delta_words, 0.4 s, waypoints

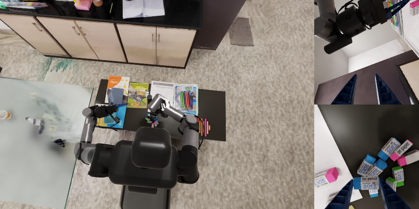R -15 1218 290, -3 100 -7, -40 -7 -91, 43. L -224 1047 329, 96 -1 28, -10 92 37, 29. Camera 1266, 1 95 30, 100 -1 0

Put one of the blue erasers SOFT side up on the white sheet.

R right 20 up 8 away 14 tipaway 1 ccw 44 close 10 L right 0 open 1
